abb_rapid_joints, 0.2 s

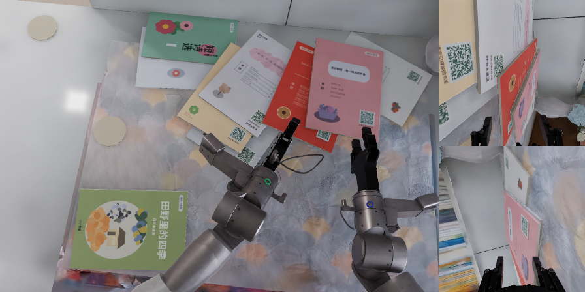R joints 1 41 -33 -98 139 -29 4, 532 -254 55, 97 5 -23, -24 15 -96, 42. L joints -12 -6 39 -85 -90 -15 33, 526 -97 55, 83 -37 -41, 38 -17 91, 70. Camera 163 19 962, 33 3 -94, 10 -99 0
T_ROB_R: MoveAbsJ [1.4,41.3,-33.0,-97.9,138.9,-29.0,4.2], vmax, fine, tool0;
T_ROB_R: g_MoveTo 41.6;
T_ROB_L: MoveAbsJ [-12.1,-5.9,39.1,-84.6,-90.0,-14.8,33.0], vmax, fine, tool0;
T_ROB_L: g_MoveTo 69.7;

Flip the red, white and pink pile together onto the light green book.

T_ROB_R: g_MoveTo 41.7;
T_ROB_L: MoveAbsJ [-13.6,-6.9,38.8,-81.5,-90.5,-14.5,31.6], vmax, fine, tool0;
T_ROB_L: g_MoveTo 70.2;
